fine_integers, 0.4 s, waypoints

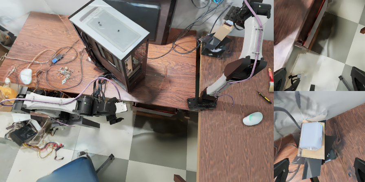R 387 -640 350, 51 -46 -73, -66 -75 1, 89. L -35 82 164, 5 -56 -83, -99 -13 2, 89. Camera -192 -10 959, 32 -2 -95, -10 -99 -1
38682,-64045,34970,25171,-9505,9984,8893,-3506,8236,16368,20112,-17508,5968,8888

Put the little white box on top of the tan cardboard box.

done
